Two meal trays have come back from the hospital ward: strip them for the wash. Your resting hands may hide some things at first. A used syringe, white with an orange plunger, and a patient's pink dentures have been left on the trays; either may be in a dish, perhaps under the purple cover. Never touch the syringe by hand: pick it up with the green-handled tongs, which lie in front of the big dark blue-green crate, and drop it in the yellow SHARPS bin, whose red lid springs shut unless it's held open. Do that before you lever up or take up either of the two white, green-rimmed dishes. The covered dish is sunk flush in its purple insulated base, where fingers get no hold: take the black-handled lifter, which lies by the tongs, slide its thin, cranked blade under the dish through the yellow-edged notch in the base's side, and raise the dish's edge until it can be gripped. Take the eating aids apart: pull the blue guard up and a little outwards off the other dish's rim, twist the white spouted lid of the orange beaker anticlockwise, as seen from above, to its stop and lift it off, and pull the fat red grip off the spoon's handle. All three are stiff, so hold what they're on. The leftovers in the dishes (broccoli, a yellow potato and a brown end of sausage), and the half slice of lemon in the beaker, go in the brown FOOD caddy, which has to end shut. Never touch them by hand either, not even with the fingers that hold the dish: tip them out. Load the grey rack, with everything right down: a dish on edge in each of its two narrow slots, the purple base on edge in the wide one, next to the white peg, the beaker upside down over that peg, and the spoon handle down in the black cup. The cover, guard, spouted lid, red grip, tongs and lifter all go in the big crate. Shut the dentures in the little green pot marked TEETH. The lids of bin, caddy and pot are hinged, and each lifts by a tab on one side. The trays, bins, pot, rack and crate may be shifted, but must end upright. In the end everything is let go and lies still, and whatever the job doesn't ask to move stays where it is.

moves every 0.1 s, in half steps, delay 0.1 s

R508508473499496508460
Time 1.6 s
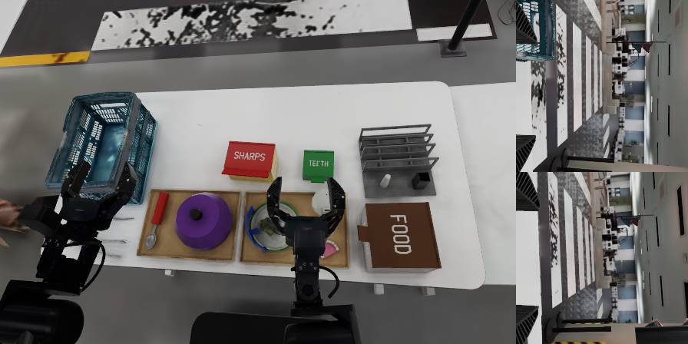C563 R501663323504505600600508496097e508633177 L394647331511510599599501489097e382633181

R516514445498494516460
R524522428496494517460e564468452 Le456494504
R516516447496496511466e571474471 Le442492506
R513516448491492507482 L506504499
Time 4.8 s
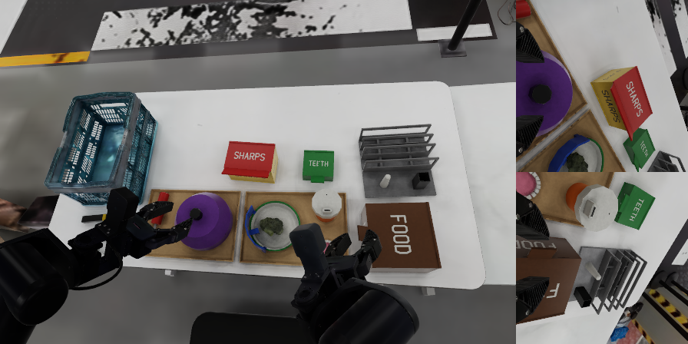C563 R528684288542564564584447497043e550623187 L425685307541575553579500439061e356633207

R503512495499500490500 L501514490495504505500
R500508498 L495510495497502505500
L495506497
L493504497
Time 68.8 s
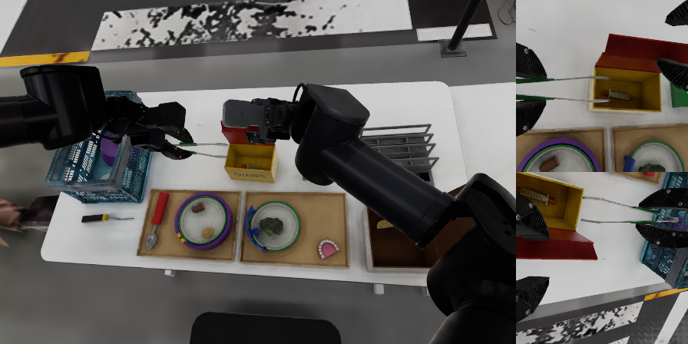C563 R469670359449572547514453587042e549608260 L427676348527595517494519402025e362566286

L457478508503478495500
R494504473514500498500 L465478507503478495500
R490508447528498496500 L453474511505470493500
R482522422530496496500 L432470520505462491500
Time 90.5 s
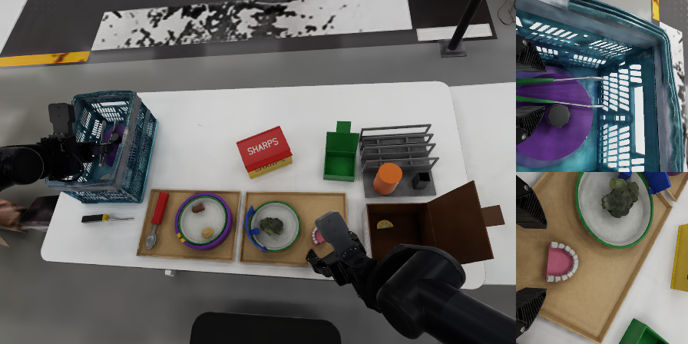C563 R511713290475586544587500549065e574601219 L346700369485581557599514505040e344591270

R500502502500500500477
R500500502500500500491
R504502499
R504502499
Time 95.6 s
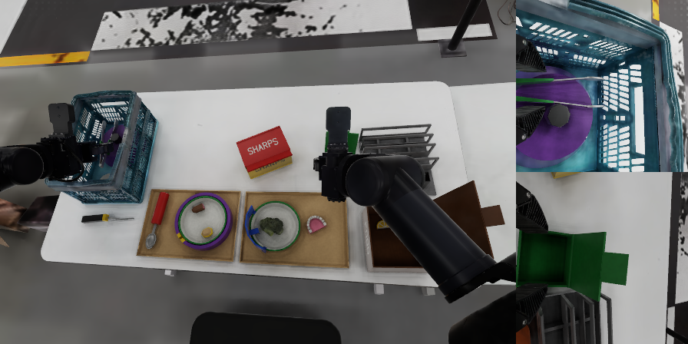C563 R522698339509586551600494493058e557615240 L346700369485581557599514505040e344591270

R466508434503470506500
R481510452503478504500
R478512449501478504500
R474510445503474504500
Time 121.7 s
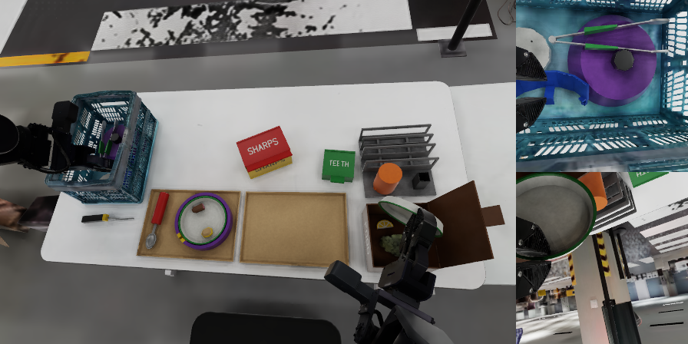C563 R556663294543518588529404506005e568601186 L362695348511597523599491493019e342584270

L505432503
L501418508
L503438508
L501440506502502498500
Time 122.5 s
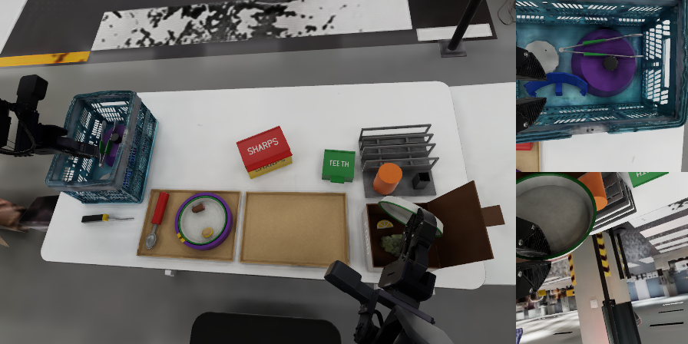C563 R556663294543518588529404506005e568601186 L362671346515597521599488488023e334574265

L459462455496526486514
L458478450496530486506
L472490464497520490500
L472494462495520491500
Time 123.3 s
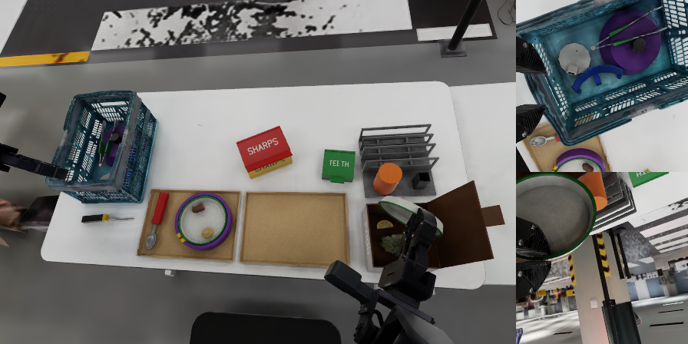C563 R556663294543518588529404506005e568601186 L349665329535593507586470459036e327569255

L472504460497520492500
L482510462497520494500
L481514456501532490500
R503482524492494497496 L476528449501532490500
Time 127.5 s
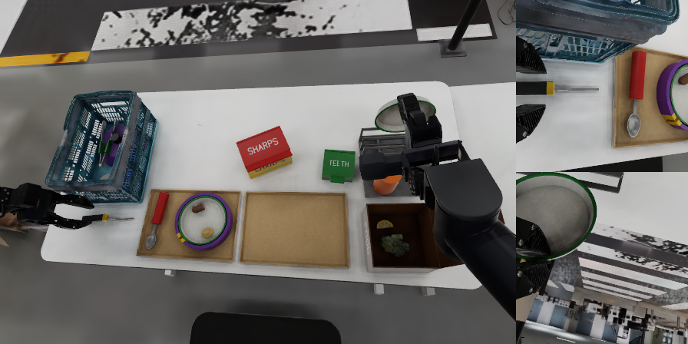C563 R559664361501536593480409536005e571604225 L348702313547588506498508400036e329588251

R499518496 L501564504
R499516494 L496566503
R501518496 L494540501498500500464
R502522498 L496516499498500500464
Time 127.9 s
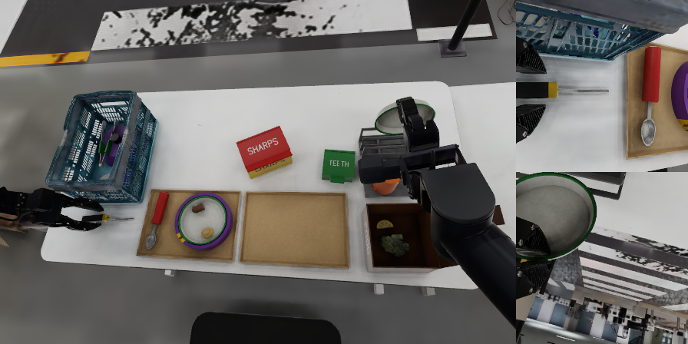C563 R559667361501536593478409535005e570605225 L349713314547588505497507400032e336598256

R500530500 L497500505500498500473
R500532502 L505500503500500500481
R500532502 L504476501500500500481
R500524502 L504456499500500500481
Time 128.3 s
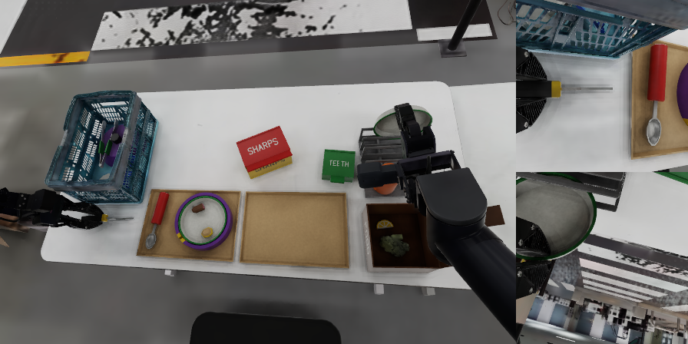C563 R559673361501536593478409535005e568608226 L348713314547588505498507400020e337599256

R500518502 L506446501
R500514500 L512456500
R500512500 L510466501
R500508500 L506474499
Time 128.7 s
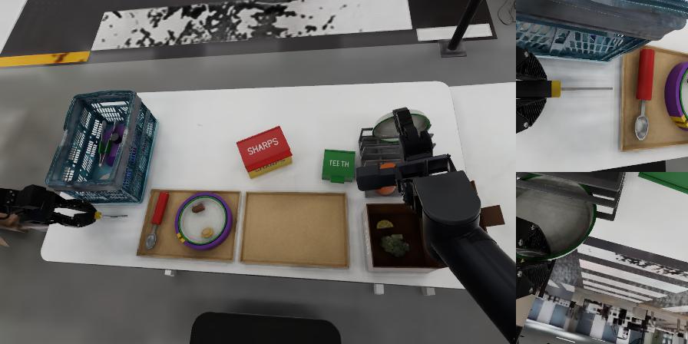C563 R559676361501536593478409535005e566610227 L348705314546588505498507400020e330590253

R500510500 L504486499
R500512500 L504494499
R500516500
R500514500
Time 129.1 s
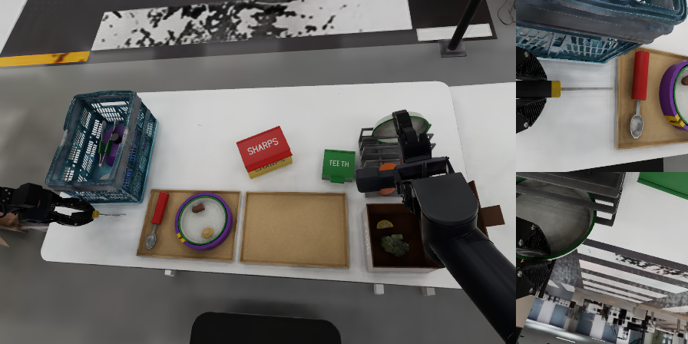C563 R559679361501536593478409535005e565612227 L348703314547588505498507400020e329588252

R500514500
R500510502
R500506502
R500500500
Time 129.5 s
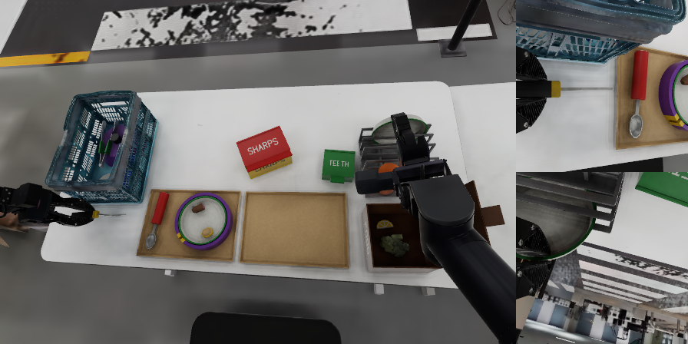C563 R559681361501536593478409535005e564613228 L348702313547588505498507400020e329587252

hold
hold
R500500500500500500526 L514498486494492501490
R500500500500500500526 L528496472486486504490
R500500500500500500522 L543492463484484502490
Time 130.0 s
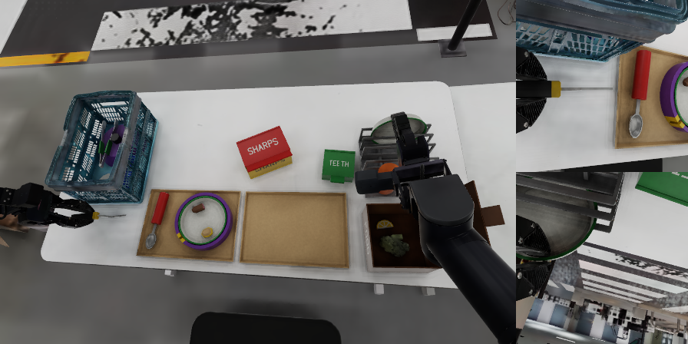C563 R559681361501536593478409535015e564613228 L349703311545589504502503400020e327586250

R500500500500500500509 L550488466484486502490
L545490465484484502490
L547490465484484502490
R494490473498502500500 L540492468486486502490
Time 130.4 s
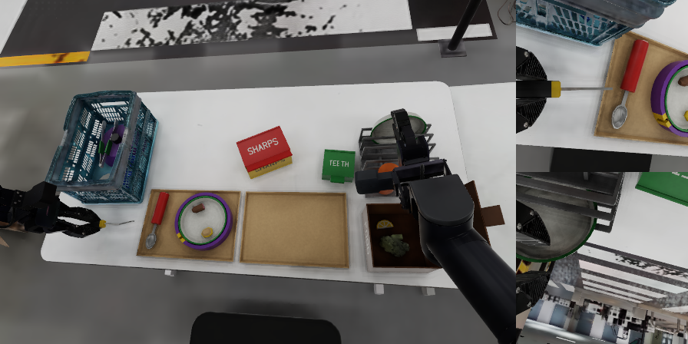C563 R559681361501536593478409535030e565612226 L357701303541591498516490402020e324580245

R486480445496502503500 L537492474490488501490
R479482436 L529494480492490503490
R458492448493500507500 L529494478494490503490
R439498458488504512500 L531492477494488503490
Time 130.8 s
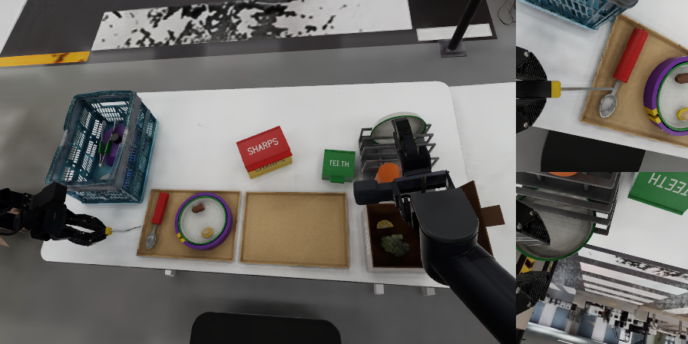C563 R557678352502538593480409537030e569608221 L362701298540592495523485404020e322579243

R428498466486504514500 L529494476494488503490
R429498468488502514500 L529494478496490503490
R429502470488500512500 L529494478497488505490
R429504470486500512500 L529492480497488505490
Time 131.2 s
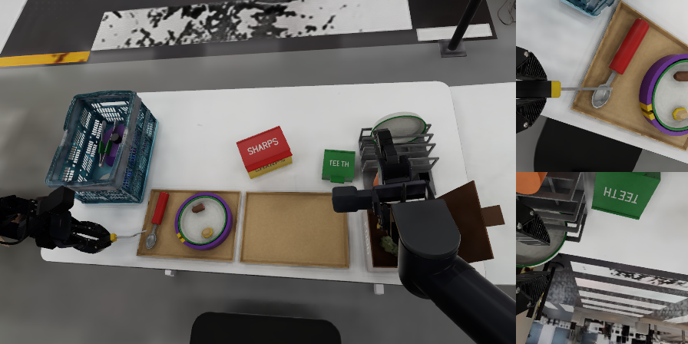C563 R544678345501546589489412546030e570607218 L367700293537593495532482407020e321577241

R451502481491500509500 L523492489498494502490
R448504479491500509500 L521494489500494502490
R441510472488500512500 L522494485503490504490
R422508467486498516500 L529494478501488506490
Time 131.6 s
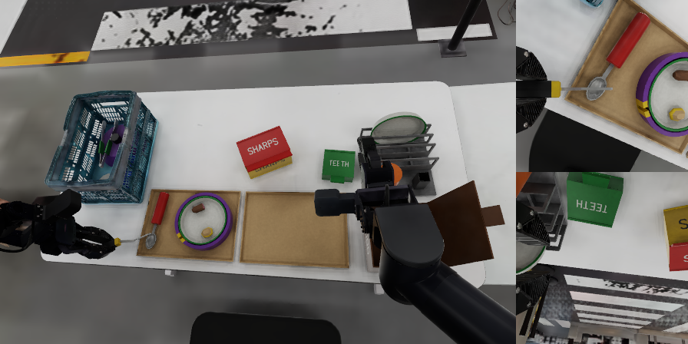C563 R534679340498553585495415553030e569609217 L371699290535594496539482410020e321577240

R452504479491500509500 L520494485501492504490
R452504479491500509485 L522494487503494504490
R441508470487498510485 L522494485503490506490
R424508467486496514488 L531494477503490506490
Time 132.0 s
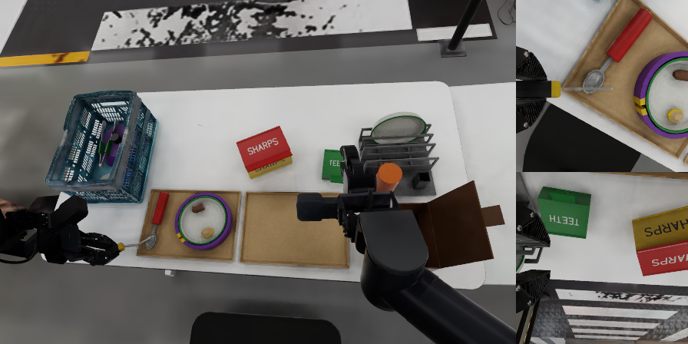C563 R523680335494559580501419559023e568611217 L375699286531595500546485412020e320577239

R450504479491498509500 L520496485503494504490
R453504481491498509500 L519496481503494504490
R443508472487498510500 L521496481505490507490
R426508466486498514500e479528495 L530496473503488508490
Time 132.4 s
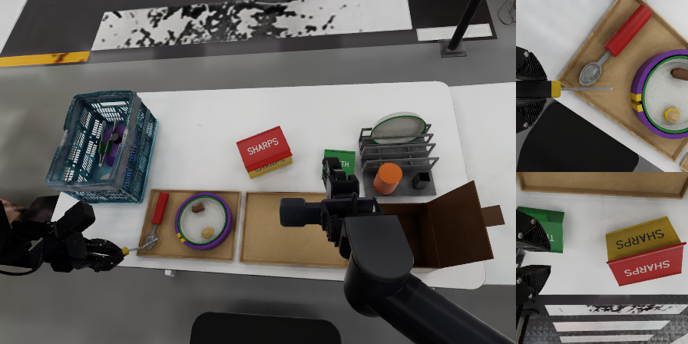C563 R513682330489565575505425566015e566613217 L378698282526596504552489415020e320577238

R450502479493498509500e483520494 L522496483503494504490
R452504479493498509500 L522500487503496504490
R446508474487498510500 L522502487505492507490
R426508466486496514500 L529502480503492506490
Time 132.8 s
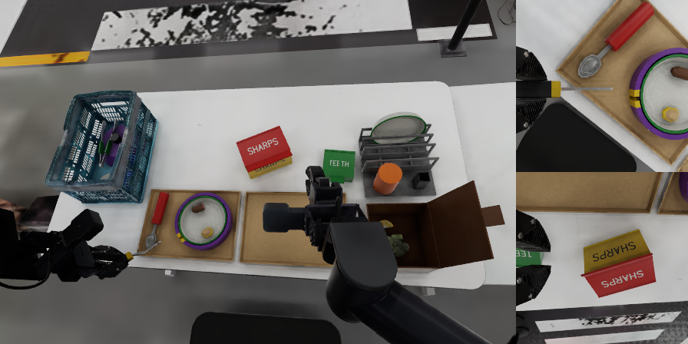C563 R501684323483570569510432572015e562617217 L383698279520597509559495419020e321578240

R453502481491498509500 L520502485
R452504479491498509500 L519508493503496504490
R442506474490498512500 L524512498503494504490
R431506468488498514500 L530514496502496502490
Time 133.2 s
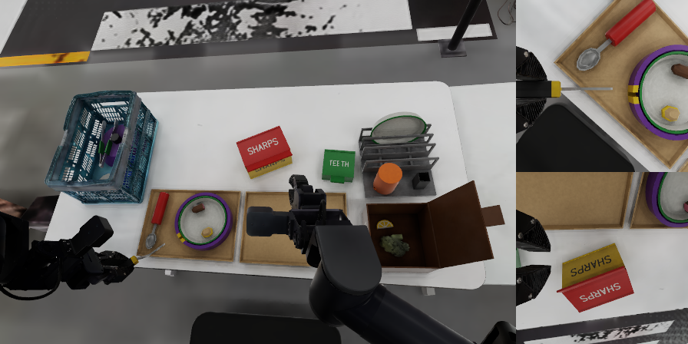C563 R492684319478573565513436576015e559620217 L386699277518598511562498421020e322579242

R452504477491498509500 L516512500
R461502481493498507500 L512514502500498502490
R463504483493498507500 L511516506
R461502483493498507500 L511516508
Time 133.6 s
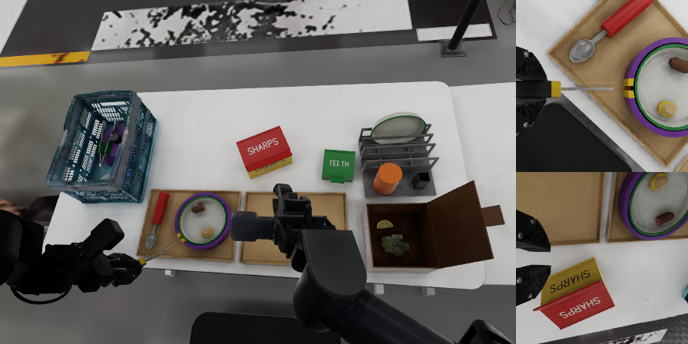C563 R482686314472575559516443580015e556624218 L390701276516598512563499422020e324581247

R470502486493498505500 L507512507500498502490
R476500489495498505500 L507510505
R481500493 L507508505
R483502492497500505500 L505508505
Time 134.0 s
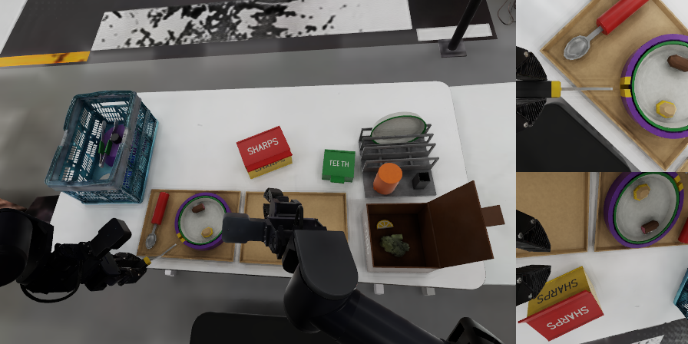C563 R478686312470577557517446582015e554625218 L391703277515598512563500423020e326583249

R481502493 L505508505
R485502492496500503500 L505508505
R483502492 L505508505502498500490
R489498496 L503504506
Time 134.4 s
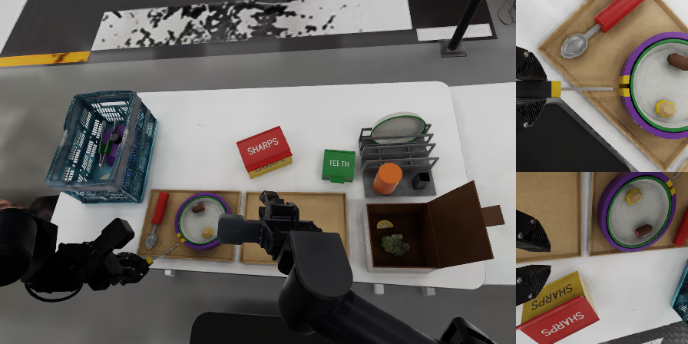C563 R475687311468577555518448583015e552626219 L392704277515598512564500423020e327584250

R492498497 L500502502
L501502504
hold
hold
hold
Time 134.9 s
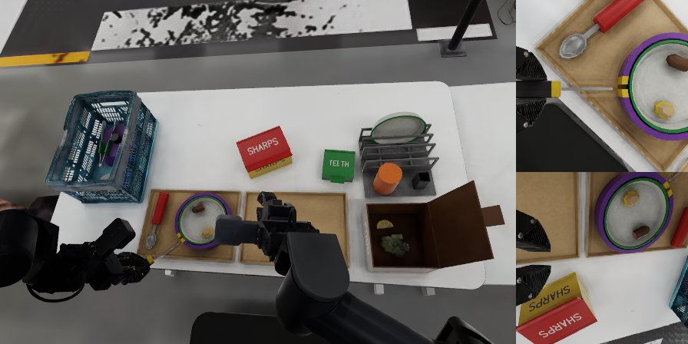C563 R474687310468577555518448584015e552626220 L393705278515598513564500423020e327584251

Re517484520
Re530468542
R503496506e536460553
R502498502e534456556
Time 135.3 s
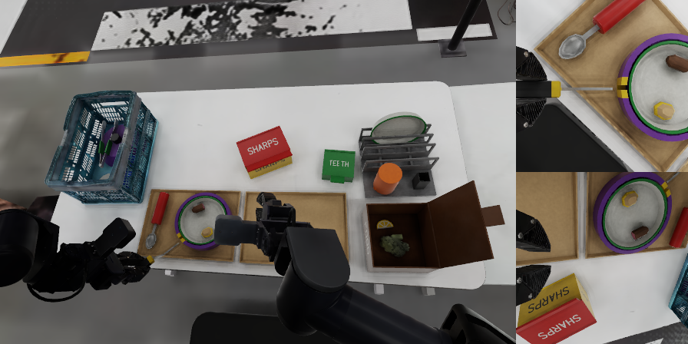C563 R473687310467577554519449584015e555624224 L393705278515598513564500423020e327584251

R507498503e535448560
R513500504e534442566
R515500504e532438568
R516502500e528432569
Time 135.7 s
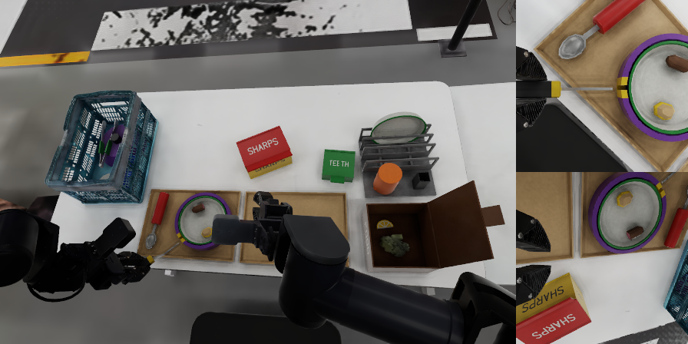C563 R472686311466577554518449584015e559617233 L393705278515598513564500423020e327584251

R516504498e527426573
R516504498e524416581
R516502500e520418578
R525504502
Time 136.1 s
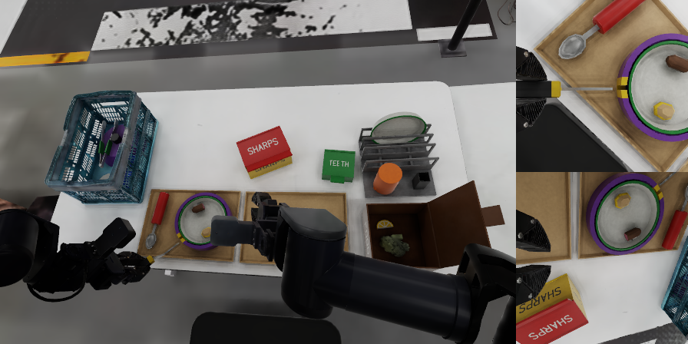C563 R470686310465576554517448584015e561610241 L393705278515598513564500423020e327584251

R531504504499506496500
R528506498498506498500e513456530
R526508496498506498500e511458531
R531504504499506494500
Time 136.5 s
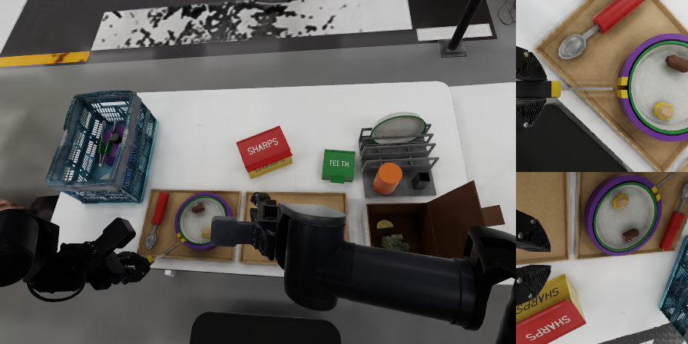C563 R470686310464576554517448584015e562606245 L393705278515598513564500423020e327584251

R530506500497508494500
R528506498497508496500
R518504495
R511506492
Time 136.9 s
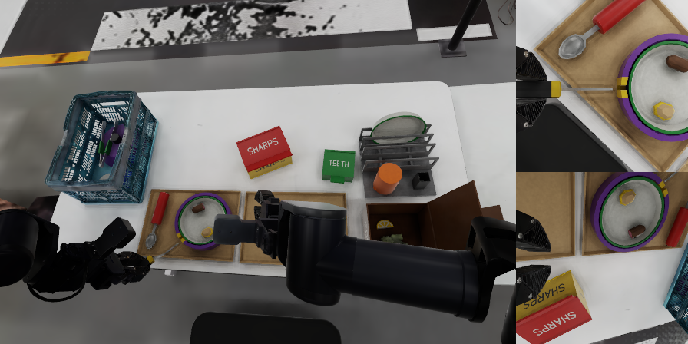C563 R473686311467576555518448583015e562604247 L393705278515598513564500423020e327584251

R505504495
R504502497
hold
hold
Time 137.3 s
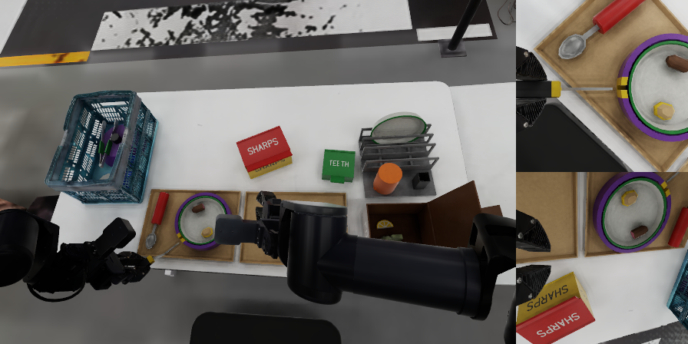C563 R473686311467577555518448584015e563603248 L393705278515598513564500423020e327584251

hold
hold
hold
L503504504498498500490
L507510509496498499490
